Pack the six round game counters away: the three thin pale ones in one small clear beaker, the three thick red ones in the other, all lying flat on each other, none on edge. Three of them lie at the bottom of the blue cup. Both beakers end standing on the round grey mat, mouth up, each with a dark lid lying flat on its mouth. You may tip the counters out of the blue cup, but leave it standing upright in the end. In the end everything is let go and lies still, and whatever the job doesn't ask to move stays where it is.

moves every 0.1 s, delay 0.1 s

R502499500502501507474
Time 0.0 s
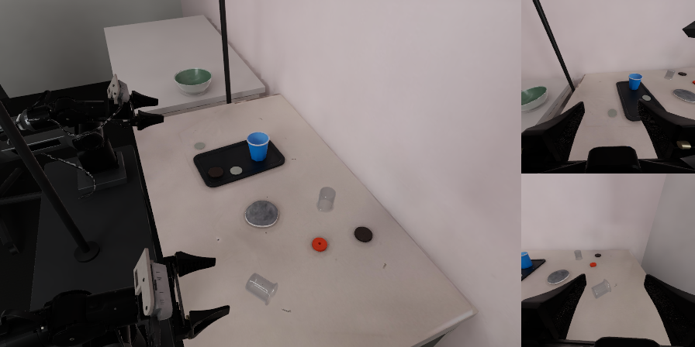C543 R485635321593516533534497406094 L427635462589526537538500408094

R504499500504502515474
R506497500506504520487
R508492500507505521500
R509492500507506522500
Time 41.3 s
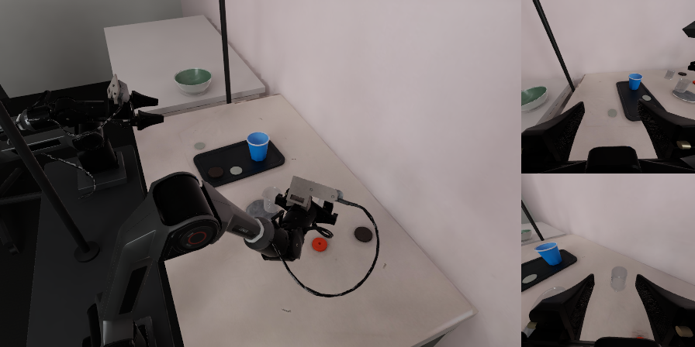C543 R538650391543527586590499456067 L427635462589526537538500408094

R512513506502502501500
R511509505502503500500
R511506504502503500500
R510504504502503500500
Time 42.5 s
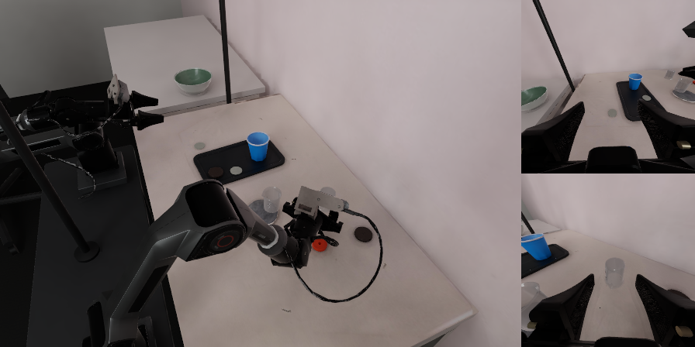C543 R542659393543527586589500455067 L427635462589526537538500408094

R504496503
R504496502
R504496502
R504496502
R504496502
R504496502
R503497502
R502498501
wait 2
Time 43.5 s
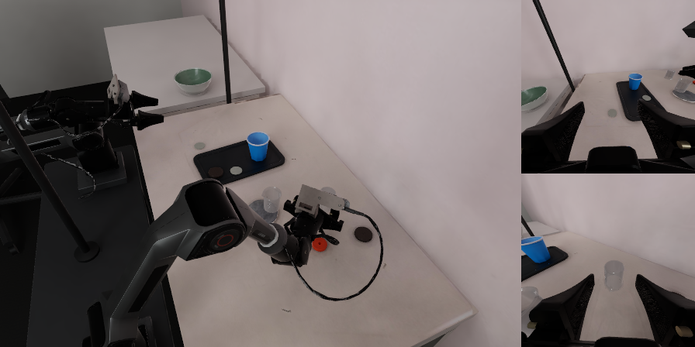C543 R543658394544526586589500454067 L427635462589526537538500408094

hold
R505507508
R508513516
R506512514
R506512513500501500500
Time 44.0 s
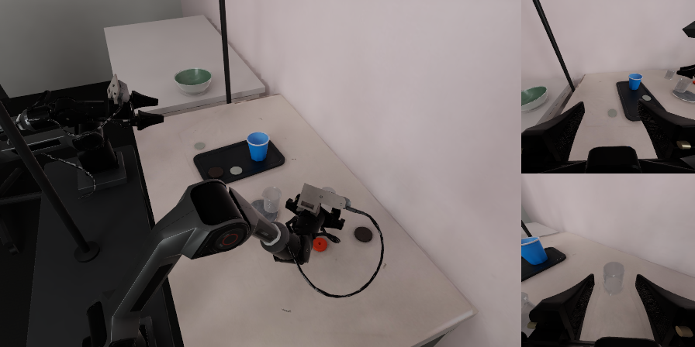C543 R545660397545526586589501454067 L427635462589526537538500408094

R507510513
R507507511
R506505510
R506504510
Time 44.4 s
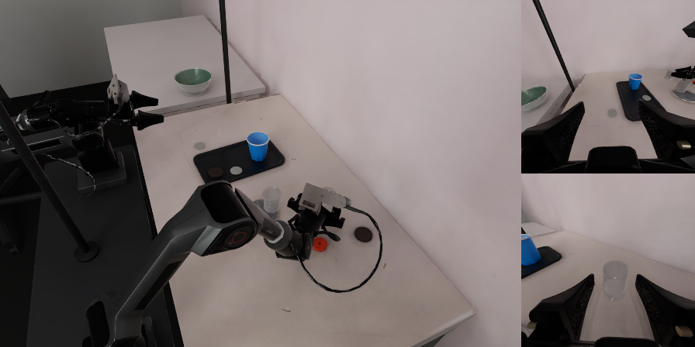C543 R546664401545526585588502453067 L427635462589526537538500408094

R506502509
R504501506
R503501505
R504500506
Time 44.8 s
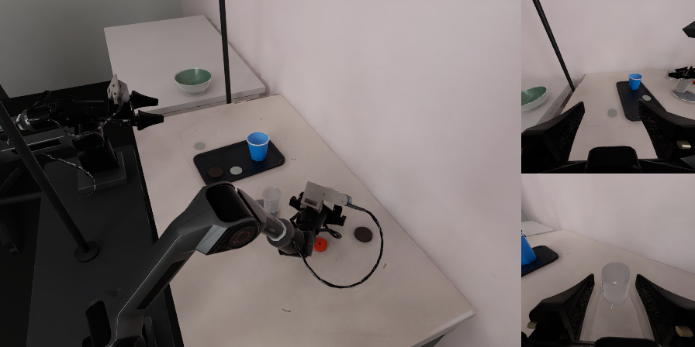C543 R548666403545526585588501453067 L427635462589526537538500408094

R505500507
R505500508501500499500
R503500506
R502498503
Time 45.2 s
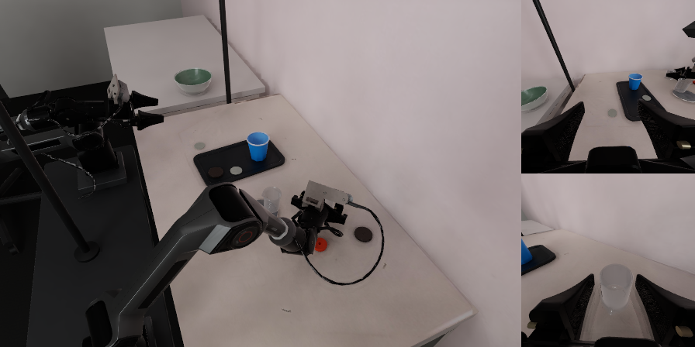C543 R549667406545526585588500453067 L427635462589526537538500408094

R501497501
R501495501
R501495501
R501495501501500499463
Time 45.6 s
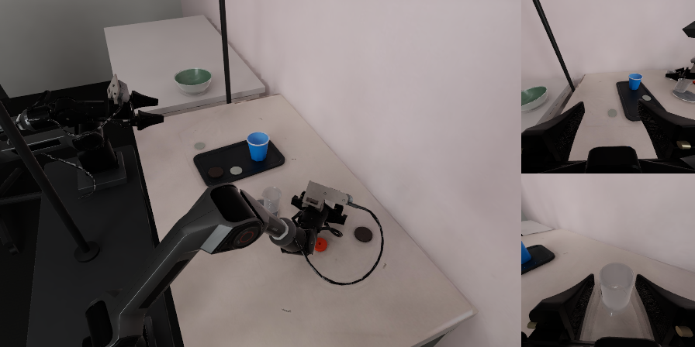C543 R549668406545526585588501453067 L427635462589526537538500408094

R501495501501500499463
R501495501500500499477
R501495501500500499487
R501495501500500499487
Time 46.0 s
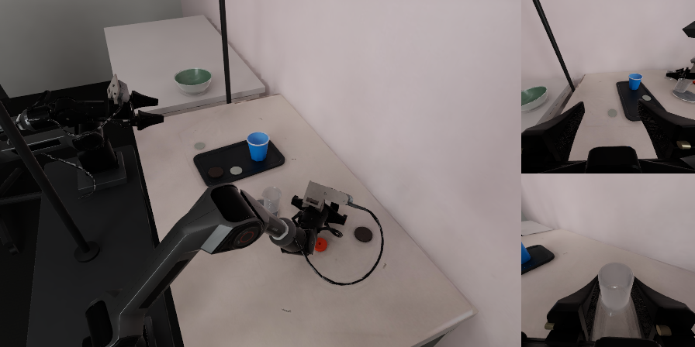C543 R549668406546526585588501453044 L427635462589526537538500408094

R500495501501500499487
R500494501
R500494500
R500495500
R500495501
R500495501
R500495500
R500494500
R500494500
R500495501
R500495500
R500494500
R500494501
R500494501
R500495500
R500495500
R500494500
R500494500
R500495500
R500495501
R500494501
R500494501
R500495500
R500495500
R500494500
R500495501
R499472499
R498450497500500500490
